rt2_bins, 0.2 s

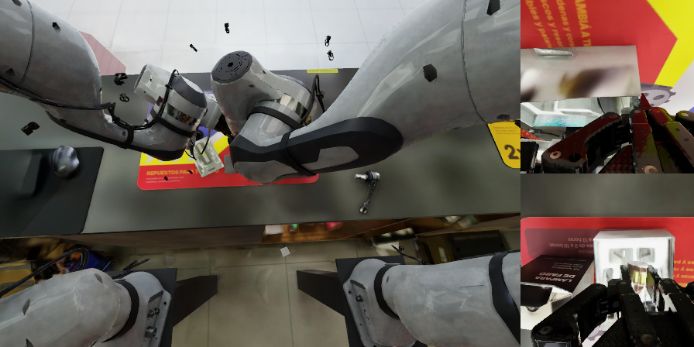R 360 -22 106, 0 -14 -99, 0 99 -14, 21. L 467 6 64, 0 -68 -73, 100 1 0, 2. Camera 77 5 711, 36 -4 -93, -5 -100 2

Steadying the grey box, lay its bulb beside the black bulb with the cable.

0 127 128 128 128 128 128 254 128 128 128 128 128 128 255
